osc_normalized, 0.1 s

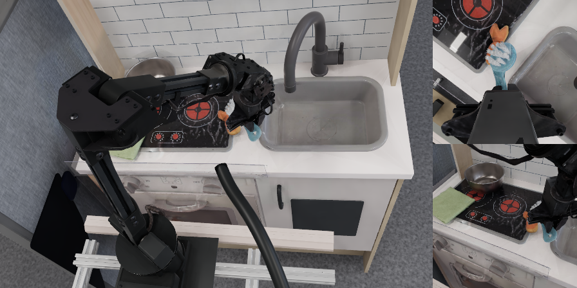R 253 -135 138, 16 12 -98, 66 -75 2, 7. Camera -190 -255 764, 52 24 -82, 15 -97 -18

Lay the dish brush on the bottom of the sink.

[-0.035, -0.085, 0.003, -0.004, -0.001, -0.001, 1.00]
